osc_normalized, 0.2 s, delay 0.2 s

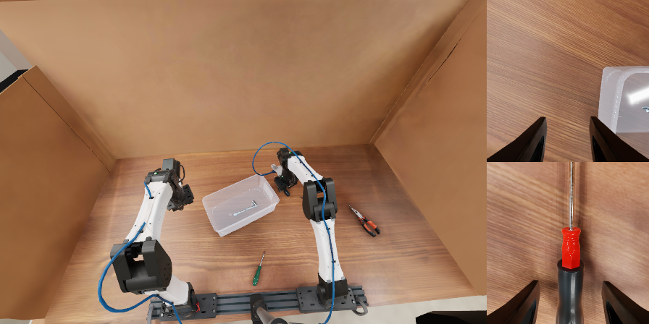R 470 -184 13, -1 0 -100, 38 -93 -1, 49. L 336 271 169, 17 1 -99, 41 -91 6, 35. Camera -48 27 900, 63 -1 -78, -5 -100 -3

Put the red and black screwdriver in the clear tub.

[0.000, 0.000, 0.000, -0.001, 0.002, -0.005, 0.83, 0.000, 0.000, 0.000, 0.000, 0.000, 0.000, 0.23]
